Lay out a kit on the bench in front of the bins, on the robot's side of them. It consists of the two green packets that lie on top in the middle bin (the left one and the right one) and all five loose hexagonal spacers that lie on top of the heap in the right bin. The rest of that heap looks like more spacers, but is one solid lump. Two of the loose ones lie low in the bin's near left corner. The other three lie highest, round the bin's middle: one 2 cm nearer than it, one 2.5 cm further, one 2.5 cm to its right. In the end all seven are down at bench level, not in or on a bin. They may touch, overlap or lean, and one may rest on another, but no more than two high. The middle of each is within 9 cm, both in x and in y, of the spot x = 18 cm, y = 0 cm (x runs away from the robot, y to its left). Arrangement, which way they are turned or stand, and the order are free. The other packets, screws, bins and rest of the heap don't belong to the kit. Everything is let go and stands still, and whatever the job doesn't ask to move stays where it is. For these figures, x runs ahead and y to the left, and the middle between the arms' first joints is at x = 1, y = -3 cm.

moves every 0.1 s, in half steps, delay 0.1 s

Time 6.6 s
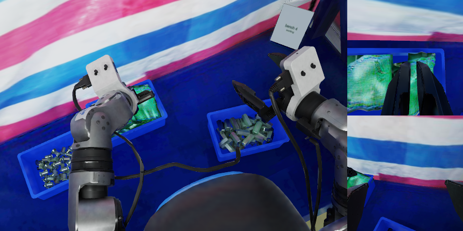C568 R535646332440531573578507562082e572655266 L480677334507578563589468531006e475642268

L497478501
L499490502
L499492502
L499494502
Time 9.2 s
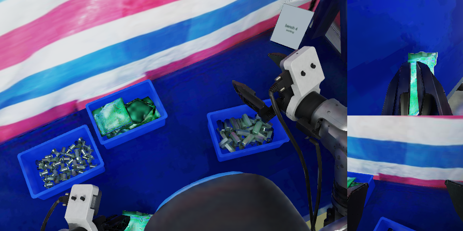C568 R535646332440531573578507562082e572655266 L480684272556572542582445485006e459653218

L503534481494500494495
L497522489495498497519
L493516487494498499519
L483510489494496499524
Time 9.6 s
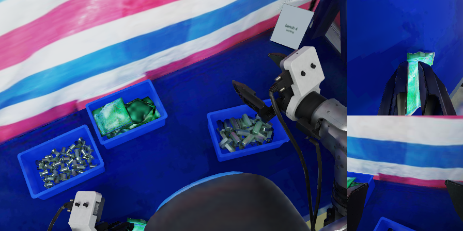C568 R535646332440531573578507562082e572655266 L480688270559570540580442484016e457651216

L475506491494496499512
L478506490494496499506
L487508491496496500500
L492508489
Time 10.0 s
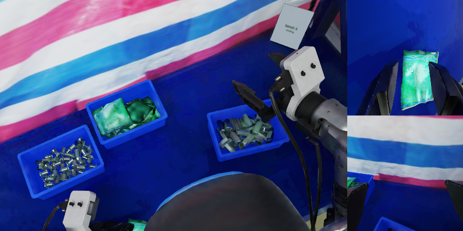C568 R535646332440531573578507562082e572655266 L478688270559570540580442484034e456650216

L492510489495496502500
L493510487495496502500
L493510487495496502500
L494508490
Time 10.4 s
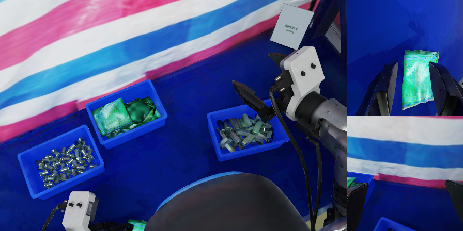C568 R535646332440531573578507562082e572655266 L478688270559571540580442485034e456650216

L496504495
L496502498
hold
hold
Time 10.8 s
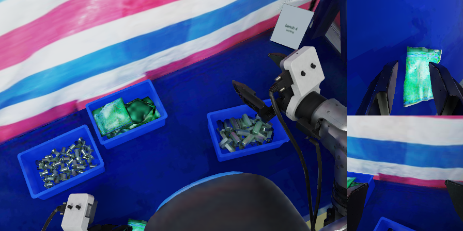C568 R535646332440531573578507562082e571655267 L477689269558571540580442487034e456649215

hold
R480510498492500498492 L487480495
R461520497484502496492 L473456490502498501500
R424540493471502491478 L448436495517482507500
R398556491460502485482 L431426501534468514500
R386568488455502482477 L412422512548456521500
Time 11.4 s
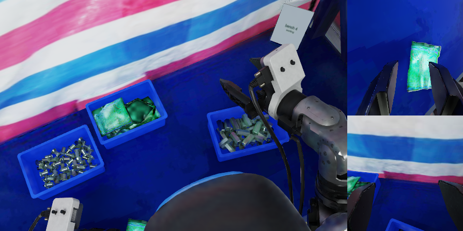C568 R526649333441539571580512559063e564655272 L471683266553572545583445491034e456646211

R384576483453500482485 L400414521556452528500
R376574476456496485485 L401416524555454529500
R374568480461498488491 L401420519550454529500
R380566487466500486492 L424440514538466523500
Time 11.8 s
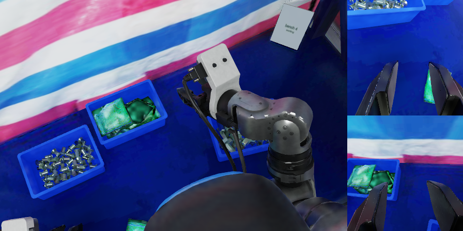C568 R505662330447561558582521553039e548654279 L456671267526560575591458502034e462644200

R383566494471502487500 L449458506527476517500
R389560495477502488500e445468518 L474478502513488509500
R395556493481502490500e448462520 L490488501506496506500
R420538493486500492500 L497496501
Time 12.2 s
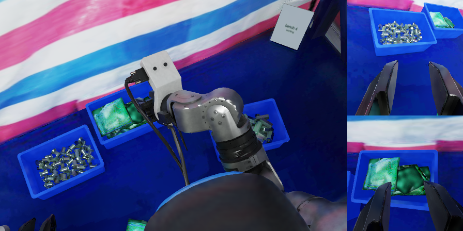C568 R486673329452575546584524548034e535649281 L449665269510549586593465509034e466646197

R442526494490500497500
R470510497
R482498499
R487488500
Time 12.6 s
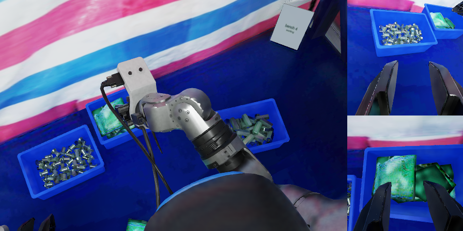C568 R478679327455579541586525545034e531646283 L448665269510549586594466509034e466646197

R487484500
R487484500
R488488501
R493492501
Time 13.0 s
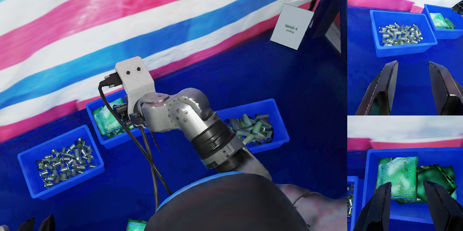C568 R477678328455579542585525546034e530645283 L448665269509549587594466509034e466646197

R496496500
hold
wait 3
R495510509499500502500
R491522516499502506500
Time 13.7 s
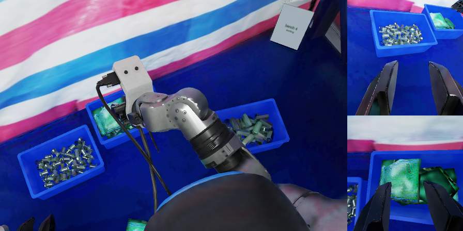C568 R476678328453578542585526546034e530645283 L448665269510549587594466509034e466646197

R485540528498504512500
R481548540499506515500
R485542535500506513500
R493532526500504509500
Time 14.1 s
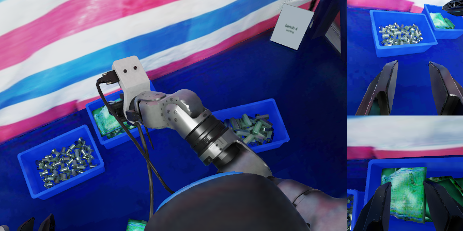C568 R472684332448575541583533545034e530643285 L448665269510549587594466509034e466646197

R500518516
R501506510
R503500506
R503498506
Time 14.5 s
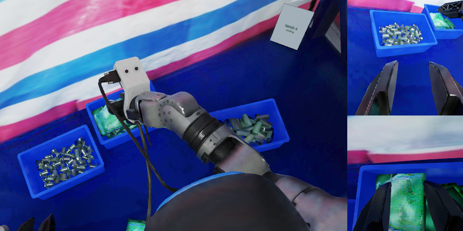C568 R471687333446574541583536544034e529641287 L448665269510549587594466509034e466646197

R503498506
R503498506
R503498504
hold
hold
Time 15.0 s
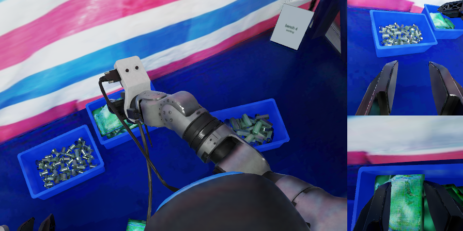C568 R472687334446573542583535544034e529641287 L448665269510549587594466509034e466646197

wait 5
R500508500
R499514502
R497520501
R496518500
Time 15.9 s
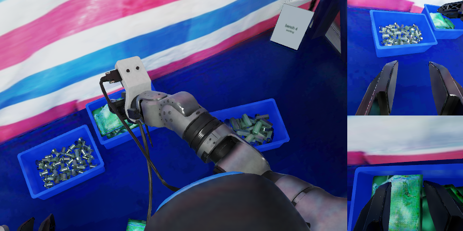C568 R472688334447574542583535543034e528641287 L448665269510549587594466509034e466646197

R493516496
R491516495
R486508492
R481506490
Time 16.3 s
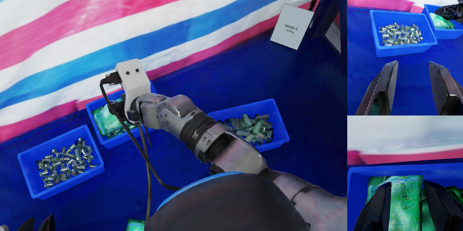C568 R471690335447573543583535543034e527639287 L448665269510549587594466509034e466646197

R480504487
R480504487
R489498492
R495492493
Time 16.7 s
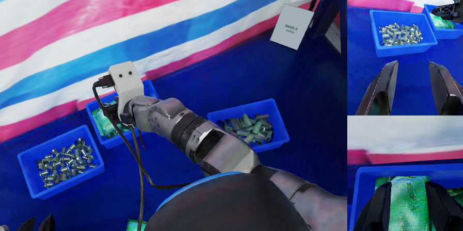C568 R469691333447574543583534543034e524636287 L448665269510549587594466509034e466646197

R494484490499498502489e515530490
R495476493501498503489
R491472495501498503485
R492472498501498503490
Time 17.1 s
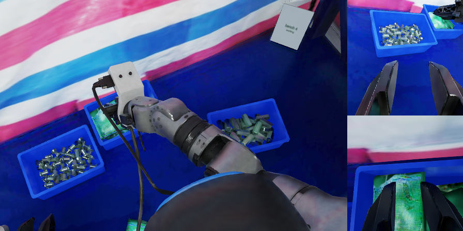C568 R469689333448574543584534543022e525639286 L448665269510549587594466509034e466646197

R493480496498498504489
R496484495498498504492
R496488495498498504487
R496488495498498504490
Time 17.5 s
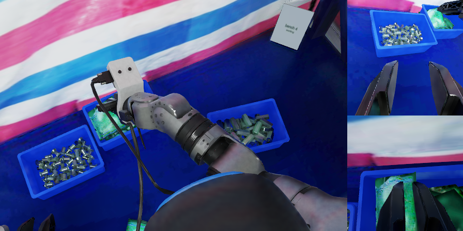C568 R469686333448574543584533543007e526640286 L448665269510549587594466509034e466646197

R496480498
R497472501
R499460502
R503452504
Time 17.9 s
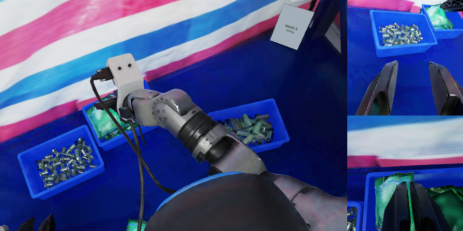C568 R469683333448574543583534544003e527640286 L448665269510549587594466509034e466646197

R500462500
R498480499
R494490499
R496496498
